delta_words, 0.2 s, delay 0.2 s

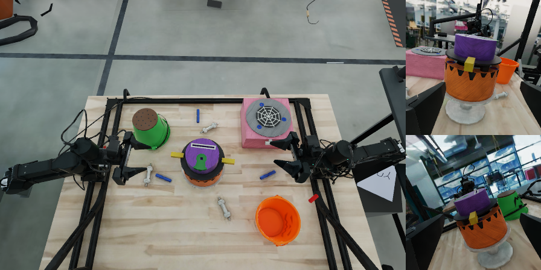R 226 683 265, -98 -13 13, 7 38 92, 80. L -212 718 261, 100 0 -3, -3 -15 -99, 80. Camera 919, -2 90 44, 100 2 0

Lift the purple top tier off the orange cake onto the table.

R left 15 up 6 near 4 tipaway 3 tipright 6 L right 10 up 13 away 6 tipaway 2 cw 2 tipleft 6
